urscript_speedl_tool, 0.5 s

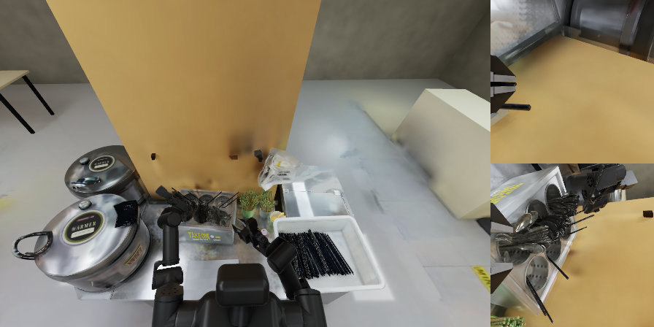R -13 980 509, -64 34 69, 73 -1 68, 33. L -428 1040 733, -44 55 71, 61 -40 69, 4. Camera 1317, 2 71 70, 100 -3 0

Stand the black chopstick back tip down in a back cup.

speedl(in_tool([0.010, 0.020, 0.016, 0.03, 0.22, 0.49]), a=5) # right
rq_move(178) # right
speedl(in_tool([0.170, 0.021, -0.053, 0.00, 0.00, 0.00]), a=5) # left
rq_move(255) # left
